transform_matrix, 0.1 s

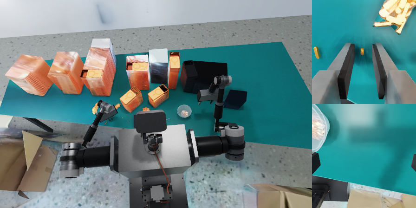R 391 -411 205, -1 1 -100, 1 -100 -1, 82. L 414 339 12, 1 0 -100, 45 -89 0, 15. Camera -191 -9 1401, 46 -3 -89, -9 -100 -2
right matrix: 1.000 0.007 -0.006 0.391 0.007 -1.000 0.014 -0.411 -0.006 -0.014 -1.000 0.205; gripper: 0.082
left matrix: 0.892 0.452 0.006 0.414 0.452 -0.892 0.004 0.339 0.007 -0.001 -1.000 0.012; gripper: 0.015

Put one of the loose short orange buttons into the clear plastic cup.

right matrix: 1.000 0.008 -0.006 0.389 0.008 -1.000 0.014 -0.409 -0.006 -0.014 -1.000 0.205
left matrix: 0.892 0.451 0.006 0.414 0.451 -0.892 0.004 0.339 0.007 0.000 -1.000 0.012; gripper: 0.010
